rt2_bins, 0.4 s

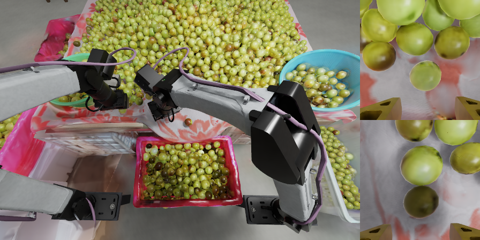R 328 76 424, 25 18 -95, 47 -88 -5, 42. L 345 253 437, 22 5 -97, 12 -99 -2, 38. Camera 55 -1 940, 42 2 -91, 2 -100 -2

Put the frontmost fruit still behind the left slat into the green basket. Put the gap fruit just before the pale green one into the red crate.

0 133 132 108 128 129 127 144 132 127 106 128 129 128 148
